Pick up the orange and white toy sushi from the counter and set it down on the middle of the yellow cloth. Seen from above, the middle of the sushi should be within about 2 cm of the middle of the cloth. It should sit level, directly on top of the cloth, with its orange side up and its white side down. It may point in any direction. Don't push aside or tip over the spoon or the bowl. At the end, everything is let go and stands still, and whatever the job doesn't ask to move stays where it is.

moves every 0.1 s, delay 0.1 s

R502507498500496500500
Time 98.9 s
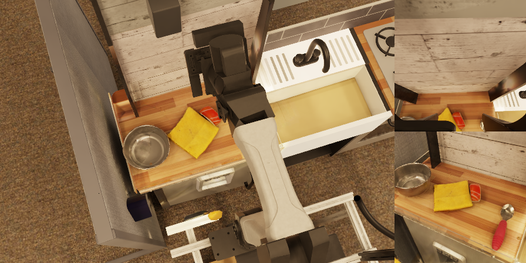C572 R508712351481565573597499526074

R504514495500492500500
R507527491499486501496
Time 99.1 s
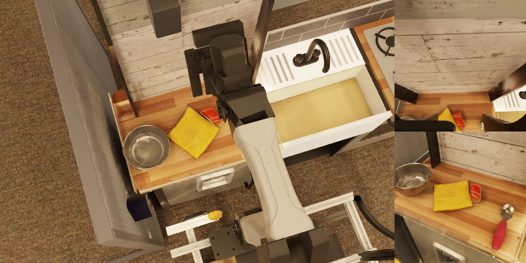C572 R508712351480565573596499527074

R508539485498480500500
R505545484497475501500
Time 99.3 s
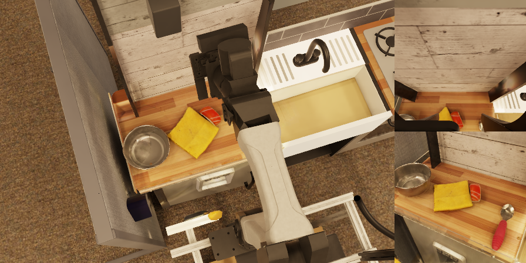C572 R510716350477565572595500531070

R502545485498472501500
R499543487500470502494
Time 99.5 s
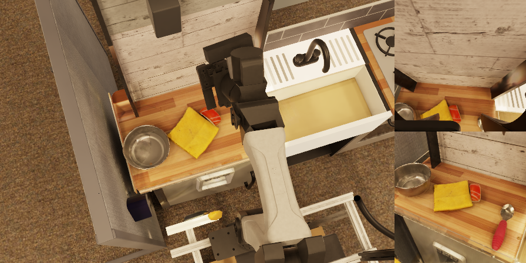C572 R513723348470567568592501539070

R497541488501470502494
R495529491502476502500
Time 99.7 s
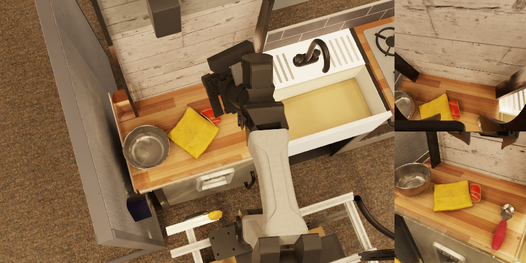C572 R514730346462568563587502550064

R493528493501478502500
R493528494501480502500
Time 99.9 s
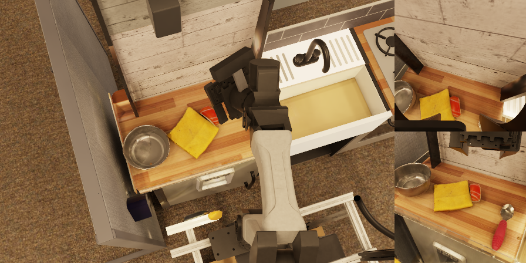C572 R514733344455567559581502559064

R496532493499481502500
R497528492498486501500
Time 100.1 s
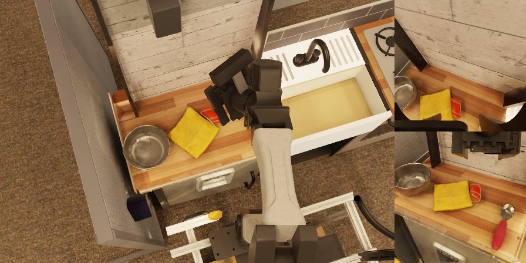C572 R514736344450566556576502565064

R495524494498487501495
R494521495499489501495
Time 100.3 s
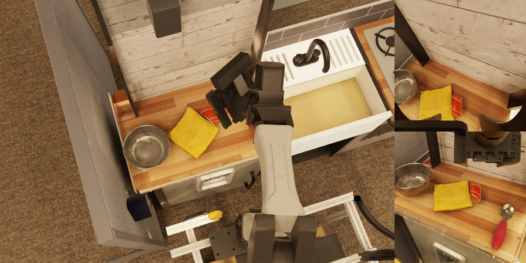C572 R514739344446566553572502570062

R495522495499490501500
R497522494498491501500
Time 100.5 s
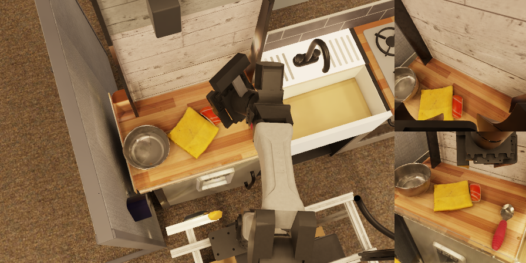C572 R513741344444565551568502573058

R497519494497493501500
R497518495497495501500
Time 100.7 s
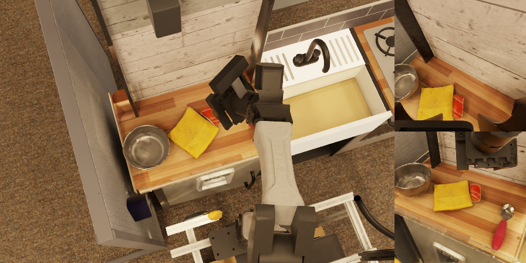C572 R513743344442565549565502576058

R496518495497496501500
R496519495498497501500
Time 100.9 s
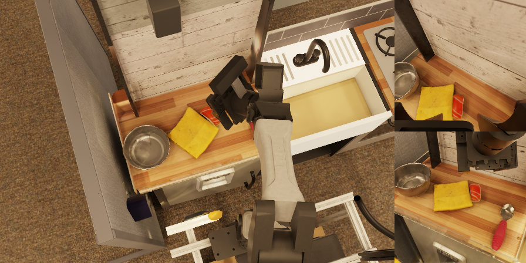C572 R513744344441565548564502577058

R496518494497497501500
R496515494497497502500
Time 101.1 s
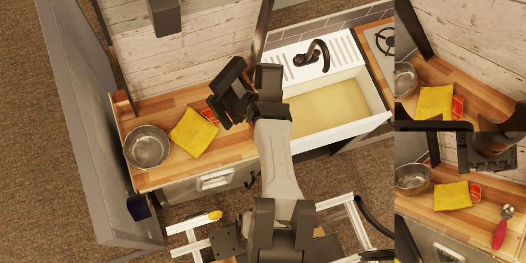C572 R513745344441565548564501577058

R497512494497498502500
R497511494497498501500
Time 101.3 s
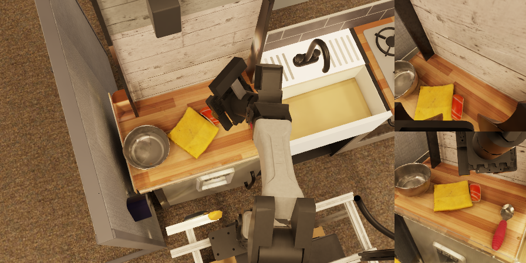C572 R513746345441565548563501577058

R497511493497498501500
R497512493496498501500
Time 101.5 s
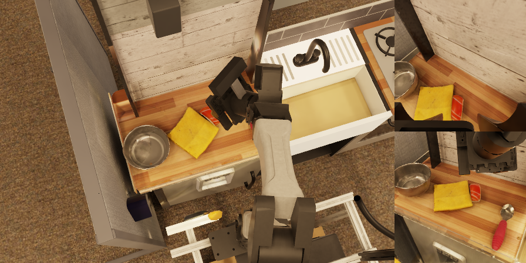C572 R513746345441565548563501577058

R498510493496499501500
R498507496
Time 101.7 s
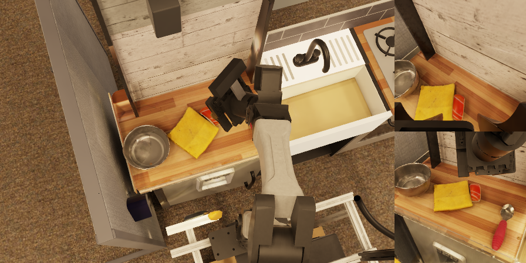C572 R513747344440565546563503578058

R499502497
hold
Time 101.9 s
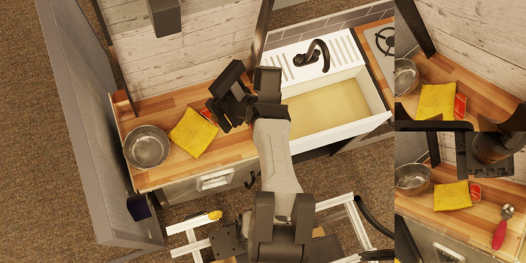C572 R512748343440566545563504578058

hold
R494511503500502500500
R489521507500504500500
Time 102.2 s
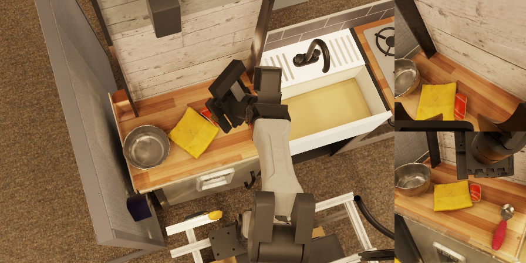C572 R512748343439565545562504578058

R487531510500506500500
R489533514501509499500
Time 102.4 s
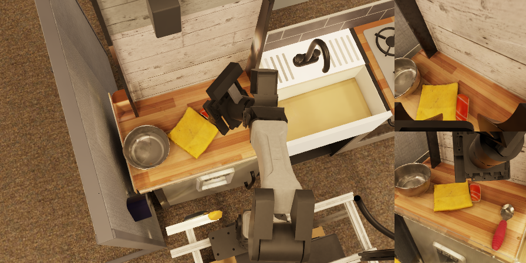C572 R510753343439566544562506578058

R495526517504509498500
R498519519506509498500
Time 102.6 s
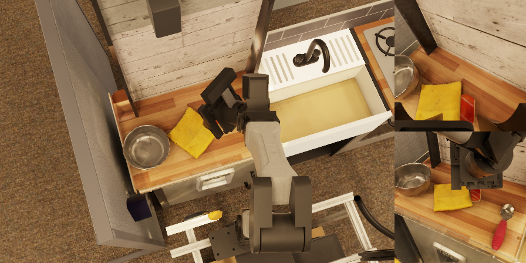C572 R507760342439567543563508577058

R500511519507507498500
R501507517506506498500
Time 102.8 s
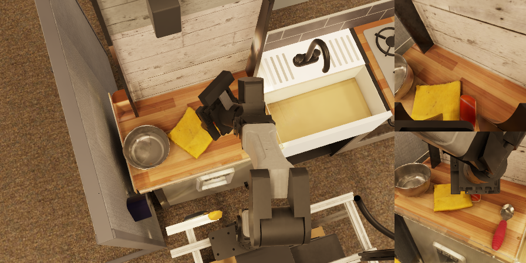C572 R507764343441567545566507575058

R501503514505504498500
R502502511504504498500
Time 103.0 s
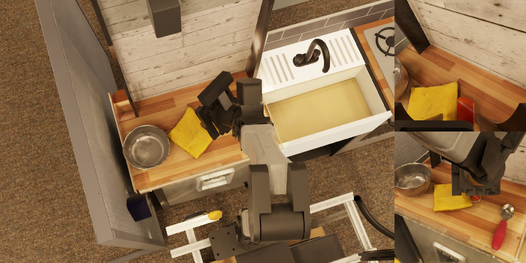C572 R507765344442566547567506574058

R502501508502503499460
R502501506501503499460
